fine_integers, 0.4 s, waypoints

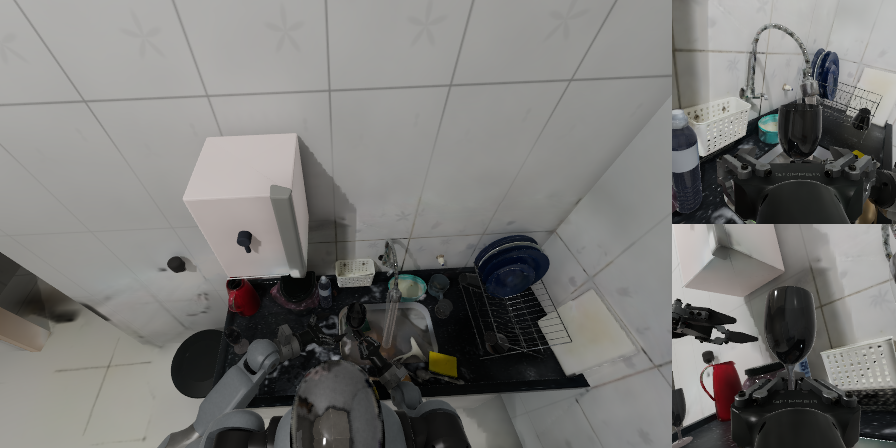R 380 -66 173, 80 56 19, 59 -77 -23, 8. L 372 -13 247, 47 -82 -32, -82 -54 18, 101. Camera -60 -9 1326, 64 -1 -77, -4 -100 -2
38006,-6617,17316,-16446,-3106,-18490,805,37201,-1253,24711,19237,-8882,12291,10053

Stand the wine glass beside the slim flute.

38666,-5944,17202,-16474,-3674,-18678,0,37583,-2013,24825,19093,-9079,12221,10070
